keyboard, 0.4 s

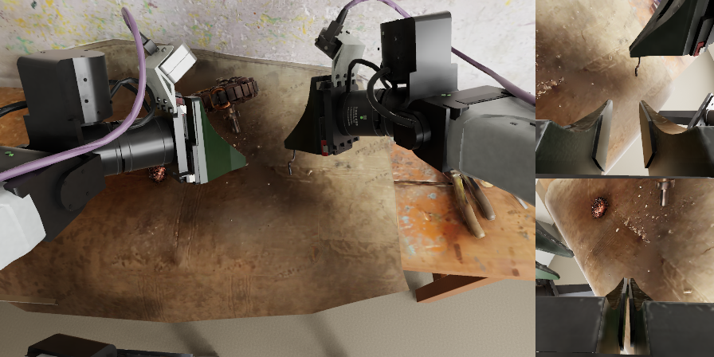R 21 414 280, -78 49 38, 62 54 57, 2. L -67 388 239, 78 42 45, 62 -51 -60, 31. Camera 550, -4 89 46, 100 4 0

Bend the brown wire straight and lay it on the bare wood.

R> d42 f12 s9 k7 e5 l9 x2 L> a18 r17 s6 k1 q2 j2 z4
